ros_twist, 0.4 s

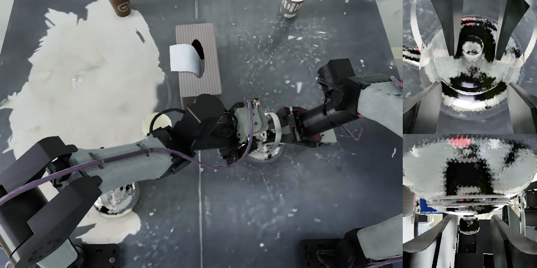R 273 -147 85, -7 62 -78, -100 -7 4, 34. L 266 -102 76, 19 -89 -43, -98 -21 1, 60. Camera 45 19 728, 34 -1 -94, -2 -100 0

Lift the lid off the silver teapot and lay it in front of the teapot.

right_twist: {linear: {x: 0.002, y: 0.000, z: 0.001}, angular: {x: 0.00, y: 0.00, z: 0.01}}
right_gripper: {position: 0.034}
left_twist: {linear: {x: 0.000, y: 0.002, z: -0.012}, angular: {x: 0.03, y: 0.02, z: 0.00}}
left_gripper: {position: 0.060}
